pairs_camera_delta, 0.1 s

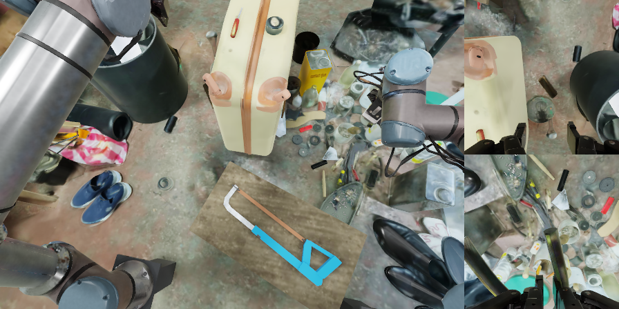R 496 -137 724, 45 13 88, -60 -68 41, 13. L -196 -343 565, 16 0 99, -97 -20 15, 50. Camera 1129, -8 -33 -94

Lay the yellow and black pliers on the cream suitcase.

R: position x=-78 y=-42 z=-84 rotation rx=-0.6 ry=-2.5 rz=-7.0 grip=-13 | L: grip=+1
